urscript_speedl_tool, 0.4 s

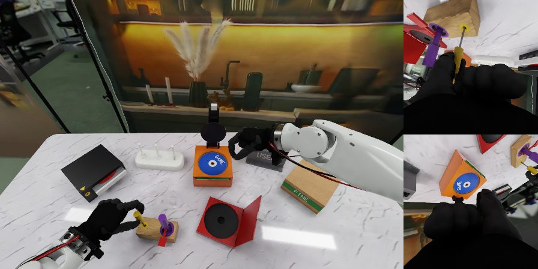R 92 498 394, -79 47 -39, 24 -34 -91, 0, tips 14 -142 183, 12 -160 185, 10 -130 121, 20 -128 110, 29 -125 98. L -202 584 228, 70 71 6, -5 -4 100, 14, tips -35 145 180, -35 178 181, -16 137 116, -2 136 108, 9 134 100. Camera 702, -2 71 71, 100 2 0

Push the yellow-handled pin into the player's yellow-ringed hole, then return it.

speedl(in_tool([0.000, 0.000, 0.000, 0.00, 0.00, 0.00]), a=5) # right
rq_move(255) # right
set_thumb([0.000, 0.000, 0.000]) # right
set_index([0.000, 0.000, 0.000]) # right
set_middle([0.000, 0.000, 0.000]) # right
set_ring([0.000, 0.000, 0.000]) # right
set_little([0.000, 0.000, 0.000]) # right
speedl(in_tool([0.015, -0.001, 0.016, 0.00, 0.00, 0.00]), a=5) # left
rq_move(255) # left
set_thumb([0.000, 0.000, 0.000]) # left
set_index([0.000, 0.000, 0.000]) # left
set_middle([0.000, 0.000, 0.000]) # left
set_ring([0.000, 0.000, 0.000]) # left
set_little([0.000, 0.000, 0.000]) # left
